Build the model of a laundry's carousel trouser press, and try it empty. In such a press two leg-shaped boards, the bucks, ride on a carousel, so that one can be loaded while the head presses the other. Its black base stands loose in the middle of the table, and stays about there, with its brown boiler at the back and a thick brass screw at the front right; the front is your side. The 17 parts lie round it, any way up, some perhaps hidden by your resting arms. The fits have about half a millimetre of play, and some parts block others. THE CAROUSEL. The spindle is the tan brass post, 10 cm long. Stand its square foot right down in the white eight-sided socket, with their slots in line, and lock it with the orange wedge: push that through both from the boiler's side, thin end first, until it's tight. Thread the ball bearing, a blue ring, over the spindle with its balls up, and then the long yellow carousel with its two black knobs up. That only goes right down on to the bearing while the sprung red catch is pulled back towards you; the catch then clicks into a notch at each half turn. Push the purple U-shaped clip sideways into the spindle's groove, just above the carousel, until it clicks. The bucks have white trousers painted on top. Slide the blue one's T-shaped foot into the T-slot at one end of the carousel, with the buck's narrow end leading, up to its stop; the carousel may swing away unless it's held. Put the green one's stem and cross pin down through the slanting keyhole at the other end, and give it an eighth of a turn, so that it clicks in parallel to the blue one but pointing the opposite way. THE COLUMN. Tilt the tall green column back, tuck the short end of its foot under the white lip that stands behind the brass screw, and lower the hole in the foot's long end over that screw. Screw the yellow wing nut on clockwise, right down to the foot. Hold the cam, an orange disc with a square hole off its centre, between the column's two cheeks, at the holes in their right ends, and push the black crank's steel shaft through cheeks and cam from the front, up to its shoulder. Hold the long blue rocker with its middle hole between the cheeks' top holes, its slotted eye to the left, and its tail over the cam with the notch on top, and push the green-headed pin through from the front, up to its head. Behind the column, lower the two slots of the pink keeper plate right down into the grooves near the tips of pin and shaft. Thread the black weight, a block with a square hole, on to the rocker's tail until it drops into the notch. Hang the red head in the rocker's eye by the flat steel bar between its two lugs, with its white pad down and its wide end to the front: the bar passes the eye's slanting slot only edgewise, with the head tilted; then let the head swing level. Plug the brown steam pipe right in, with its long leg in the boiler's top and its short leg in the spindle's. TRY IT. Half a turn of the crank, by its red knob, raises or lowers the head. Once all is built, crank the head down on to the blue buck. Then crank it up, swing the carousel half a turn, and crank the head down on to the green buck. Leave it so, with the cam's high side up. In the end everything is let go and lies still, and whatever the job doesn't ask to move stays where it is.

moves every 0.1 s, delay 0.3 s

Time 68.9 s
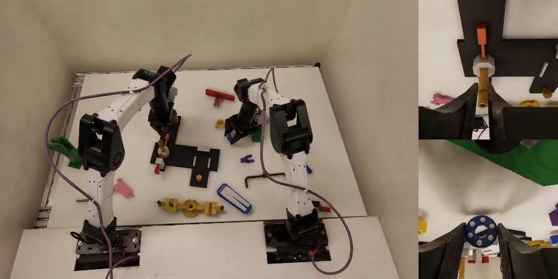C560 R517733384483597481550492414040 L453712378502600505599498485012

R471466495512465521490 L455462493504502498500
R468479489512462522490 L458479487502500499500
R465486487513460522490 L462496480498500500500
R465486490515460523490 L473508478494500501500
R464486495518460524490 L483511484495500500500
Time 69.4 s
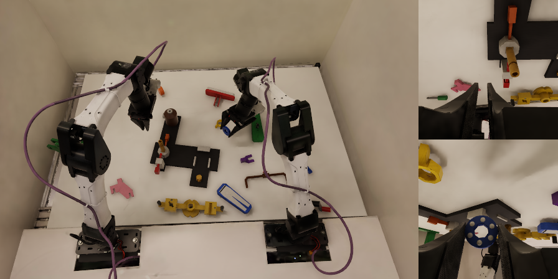C560 R511720384470594485572512432040 L436697377504599511599498486012

R463485498520461525490 L493508493497500500500
R463487498521461526490 L498506496
R463489498521462526490 L501502500
R463490498522462526490 L501502500
R462491499523463526490 L501502500
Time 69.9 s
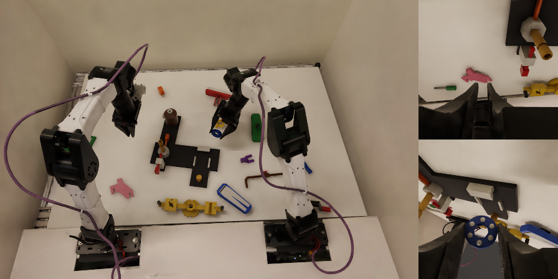C560 R499715380454587484587541473040 L428699370502600506599499487012

R462492499523463526490 L501502500
R462494498524464527490 L501502500
R461495498524464527490 L501502499
R462498498524465527490 L500502499
R461497499525465528490
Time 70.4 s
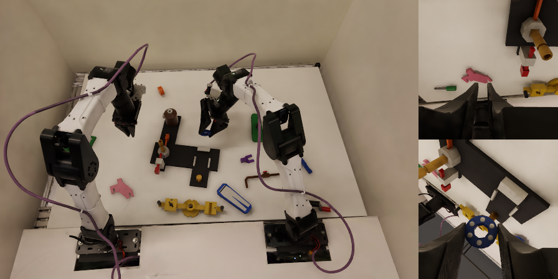C560 R487709378438577482573564522040 L428699370502600506599499487012

R460497499526466529490
R460497499526467529490
R460497498527467530490
R460496498527468530490
R460496497527469531490
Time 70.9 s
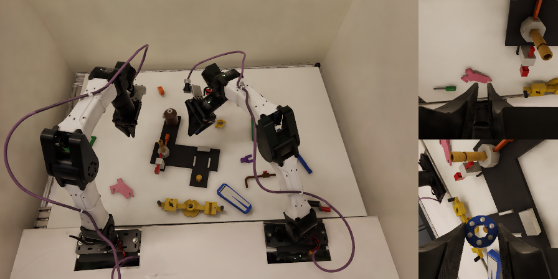C560 R476704375427563476537568564040 L429700370503600506599498487012

R460495497527470532490
R460495496528470533490
R460494496528471533490
R461495496527473533490
R462495495525474532490
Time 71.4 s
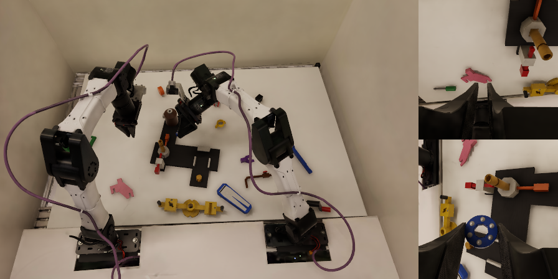C560 R464700373419548466492548588040 L429700370503600506599498487012

R464497495522477530490
R466498497520480528490
R472504497515484522490
R476508498511488518490
R483515498505492512490
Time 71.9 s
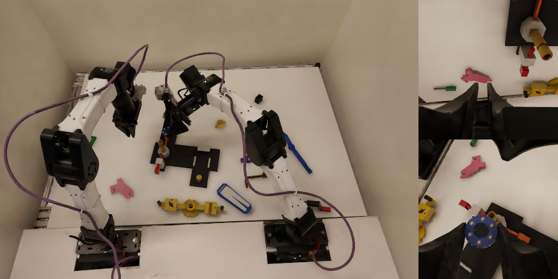C560 R453695370417534456458513590040 L429700370503600506599498487012

R489521497500494507490
R493523495498495504490
R495523495496496502490
R495521495496496502490
R495520495496496502490
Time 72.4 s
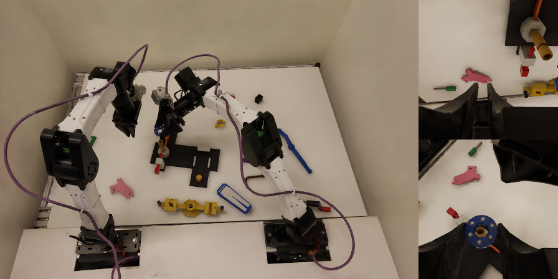C560 R449695370416529453450497587040 L429700370503600506599498487012

R495520495496496502490
R495520495495497501490
R496518495495497501490
R497511496497498501490
R498502497
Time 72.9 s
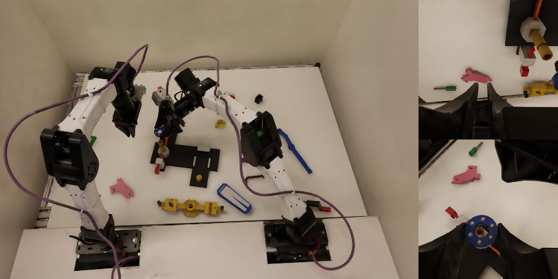C560 R449698370417527452449498586040 L429700370503600506599498487012

R499497499
R500496500
R501497500
R501498500
R501498501
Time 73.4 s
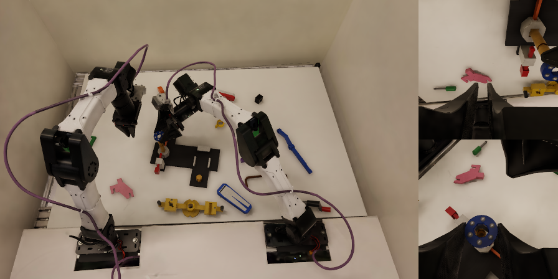C560 R448701369418525449447500585040 L429700370503600506599498487012

R501497501
R501497501
R501497501
R501497501
R501497501
R501497501
R501497501
R500497501
R500497500
R500497501
R500497501
R500500499500500501490
R499503498500499503490
R498505497500498504490
R498505497500498504490
R497503497501498504490
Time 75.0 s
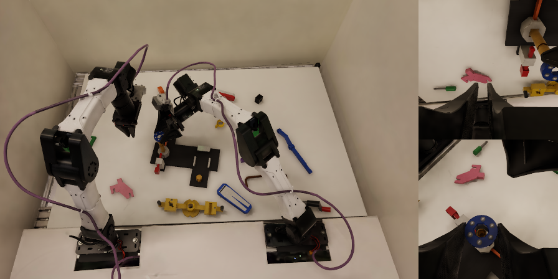C560 R448702369418525449447500585040 L429700370503600506599498487012

R498504497500498503490
R498505497
R498504497
R498505497
R498505497
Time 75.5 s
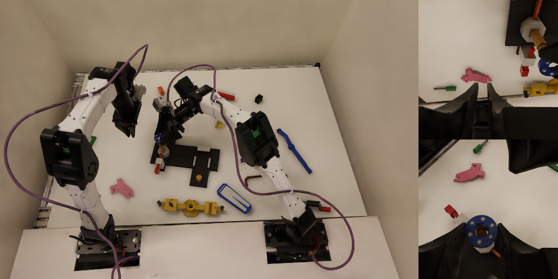C560 R448703368418524448447499585040 L429700370503600506599498487012

R498505497
R498505497
R498506497
R498505497
R499505498
R499504498
R499504499
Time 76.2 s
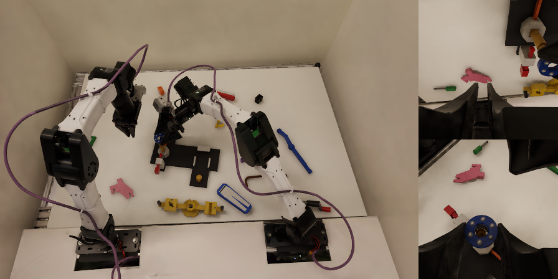C560 R448704368418523448446498584040 L429700370503600506599498487012

R499505499
R500504500
R500505500
R500504500
R500504500
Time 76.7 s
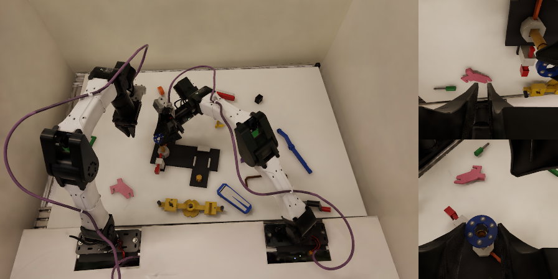C560 R447704368418522447445498584040 L429700370503600506599498487012

R500504500
R500504501
R500503500
R500502500
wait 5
R500501500
R500502500
R500503500
R500503500
R500503500
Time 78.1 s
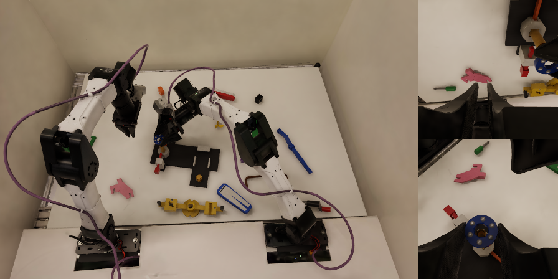C560 R447705368418522447445498584040 L429700370503600506599498487012

R500502500
hold
hold
hold
hold
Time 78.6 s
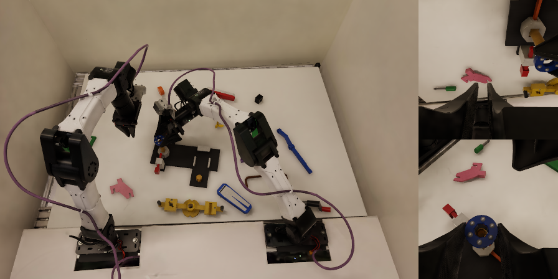C560 R447706368418522447445498584040 L429700370503600506599498487012

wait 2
R500501500
R500502500
R500503500
R500504500
R500506500
R501508500500501499490
R501510501
R501510501500501498490
R501508502500501497490
